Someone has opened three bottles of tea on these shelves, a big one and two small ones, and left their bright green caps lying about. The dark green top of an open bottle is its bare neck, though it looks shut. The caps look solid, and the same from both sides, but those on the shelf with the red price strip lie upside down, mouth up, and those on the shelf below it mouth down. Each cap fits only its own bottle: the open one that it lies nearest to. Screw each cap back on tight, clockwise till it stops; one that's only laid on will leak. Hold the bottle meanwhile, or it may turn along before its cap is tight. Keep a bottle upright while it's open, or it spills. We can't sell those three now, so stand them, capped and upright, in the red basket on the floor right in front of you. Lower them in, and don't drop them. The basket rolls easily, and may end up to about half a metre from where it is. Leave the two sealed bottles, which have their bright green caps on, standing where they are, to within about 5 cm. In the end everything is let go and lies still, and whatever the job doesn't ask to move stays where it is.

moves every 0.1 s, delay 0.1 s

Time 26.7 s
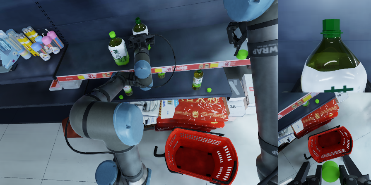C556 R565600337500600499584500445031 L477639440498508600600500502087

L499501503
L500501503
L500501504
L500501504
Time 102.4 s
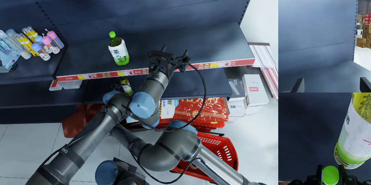C556 R421747403502582558600496503029 L519612370546513588589500453087

R545483478497495495490
R550483474497494495490
R553484470497495495490
R556486467497495494490
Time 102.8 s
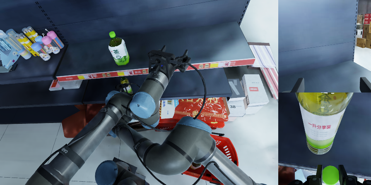C556 R439741395503584555599490509029 L519612370546513588589500453087

R557487464496495495490
R556489464496495495490
R552491465497495496490
R547494467498496496490
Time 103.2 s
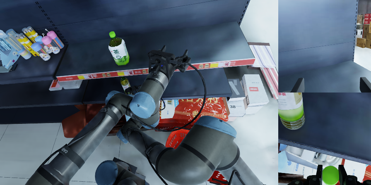C556 R459737381506586551597484516029 L519612370546513588589500453087

R540495471498496497490
R530497478498497498490
R518498486
R508499494
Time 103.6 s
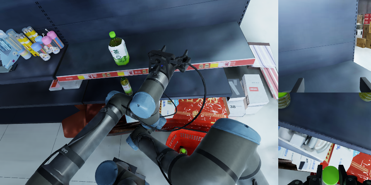C556 R473735372507587549596481521029 L519612370546513588589500453087

R502499499
hold
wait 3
R512496501
R545484503499500504490
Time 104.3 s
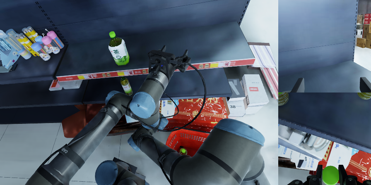C556 R475735371507587549596481521029 L519612370546513588589500453087

R591468502499499508490
R630454494500498511490
R651447477503497512490
R599465479502498508490
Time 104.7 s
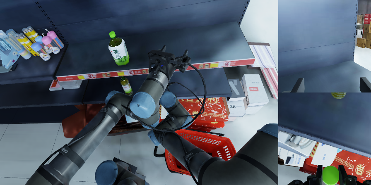C556 R509723370497587549597491523029 L519612370546513588589500453087

R596466467505497508490
R599466452508496507490
R587470457507498506490
R566477457507498504490
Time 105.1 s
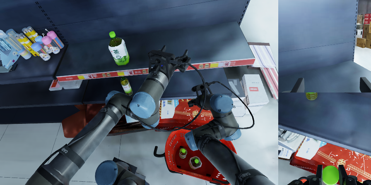C556 R549709356486582555596499527029 L519612370546513588589500453087

R555482458507498503490
R555481456508498503490
R521492480504499501490
R505500495
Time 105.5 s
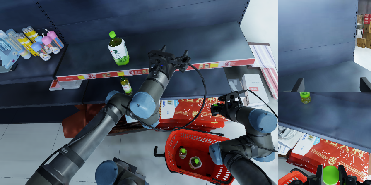C556 R568702342481577561596500529029 L519612370546513588589500453087

hold
R500502499
R500502499
R500502499
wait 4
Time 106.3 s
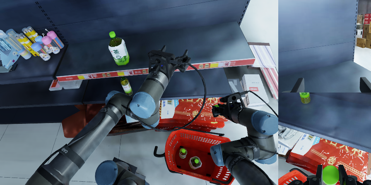C556 R568702341481576562596500529029 L519612370546513588589500453087

L498506504
L494522512499497500500
L487546523498494501500
L478569530497490501500
L469585531496488502500
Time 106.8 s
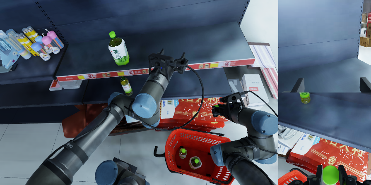C556 R568702341481576562596500529029 L516622375542514590591500457087

L462593527496486502500
L456594519496485502500
L452589510496486502500
L452579501496487502500
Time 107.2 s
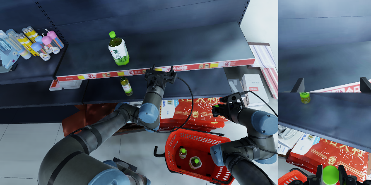C556 R568702341481576562596500529029 L502655383526519595596501474087

L457565496496489502500
L465549493497490502500
L477530495498494501500
L489513497499497500500
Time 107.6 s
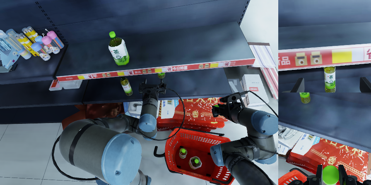C556 R568702341481576562596500529029 L488677382512523596599502487087

L497504500
hold
hold
hold
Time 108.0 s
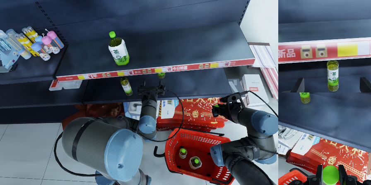C556 R568702341481576562596500529029 L486679382511524597599502488087

hold
L496504504
L487512513501498500500
L472525525501495500500
L457539534501492500500
L444549538501490500500
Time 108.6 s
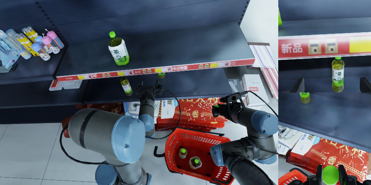C556 R568702341481576562596500529029 L482683386508523597600502491087

L434556536502489500500
L427559528502489500500
L425559518502489500500
L429555508502490500500
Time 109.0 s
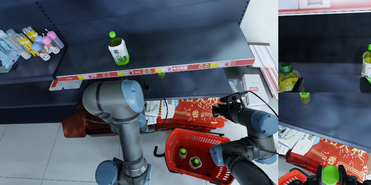C556 R568702341481576562596500529029 L456705399494520598600502506087

L439548501502491500500
L453537496502494500500
L471523496501496500500
L488510497
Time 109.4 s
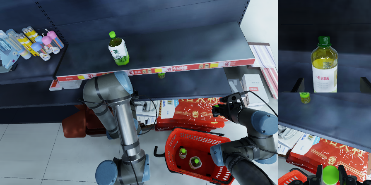C556 R568702341481576562596500529029 L435722400484518597599501516087

L497502500
hold
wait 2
L498504513
L493513541
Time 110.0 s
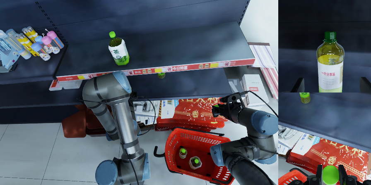C556 R568702341481576562596500529029 L433723400483518597598501517087

L489518566
L490515562
L495507533
L499502508
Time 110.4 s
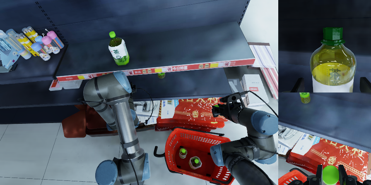C556 R568702341481576562596500529029 L430728419483518597598501517087

hold
hold
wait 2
L500500500500500500460
L500500500500500500460
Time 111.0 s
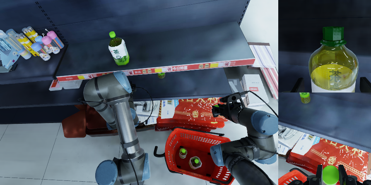C556 R568702341481576562596500529029 L430728420483518597598501517087

L500500500500500500460
L500500500500500500460
L500500500500500500460
L500500500500500500460
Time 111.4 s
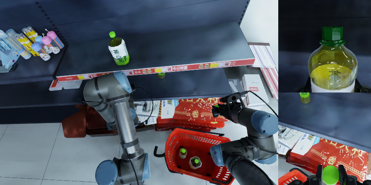C556 R568702341481576562596500529029 L430728420483518597598501517058

L500495500500500500460
L500490500
L500484500
L500483500
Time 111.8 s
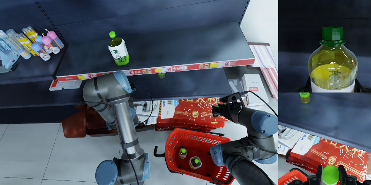C556 R568702341481576562596500529029 L430727420483518597598501517058

L500488500
L500494500
L500498500
L500498500
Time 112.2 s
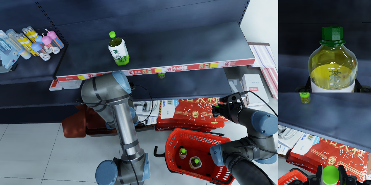C556 R568702341481576562596500529029 L430723420483518597598501517058

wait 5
L506499492
L521496470498501499490
L536492443496502497490
L543488425495503497490
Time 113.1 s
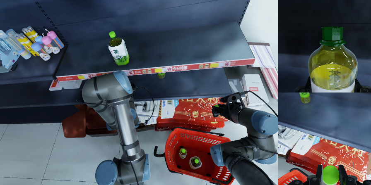C556 R568702341481576562596500529029 L434722414483519597599501517058

L537487426495502497490
L525490447496501498490
L510495475
L502499494
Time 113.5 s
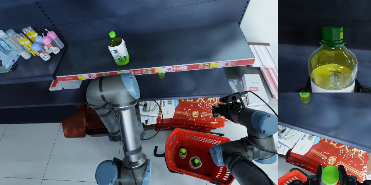C556 R568702341481576562596500529029 L446718390486525596599498514058

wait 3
L508502502500502500490
L531504505501508500490
L566507508502516500490
L601511505503523501490
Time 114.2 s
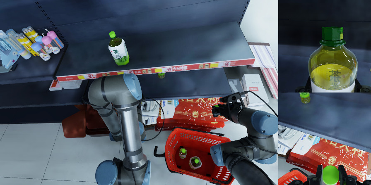C556 R568702341481576562596500529029 L453719391492525597600498509058

L630514496504529500490
L650515481504533500490
L600510482502522500490
L604509469503523500490
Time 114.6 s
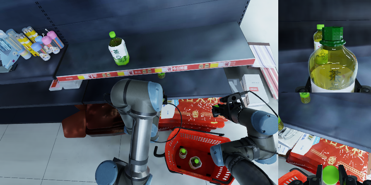C556 R568702341481576562596500529029 L499723388527520594596498473058

L619511452503526499490
L606509456503523499490
L595509447502521499490
L595509436503522499490
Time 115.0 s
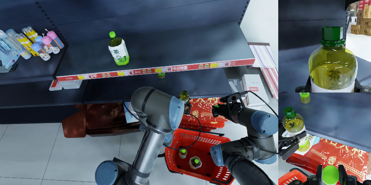C556 R568702341481576562596500529029 L536726373552516584585499447058

L584508441502520499490
L564506447502516499490
L553505451502513499490
L553505449502514499490
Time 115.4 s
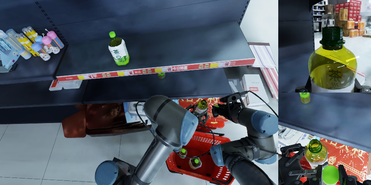C556 R568702341481576562596500529029 L564728353570513570570500429058

L521503477500506500490
L505501495
hold
hold
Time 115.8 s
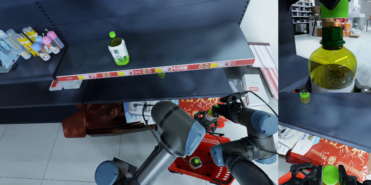C556 R568702341481576562596500529029 L573730343576513563564500423058

hold
R500502501
R500504502
R500506502
R500504502
R500504501
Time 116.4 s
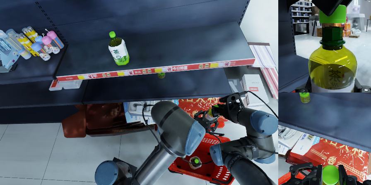C556 R568703342481576562596500529029 L574729343576513563564500423058

R500504500
R500504500
R500505499
R500504500
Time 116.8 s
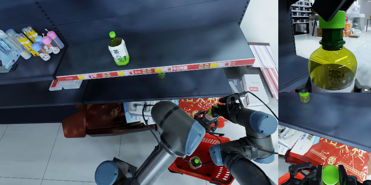C556 R568705342481576562596500529029 L574729343576513563564500423058

R500503500
R500503500
R500503500
R500503500
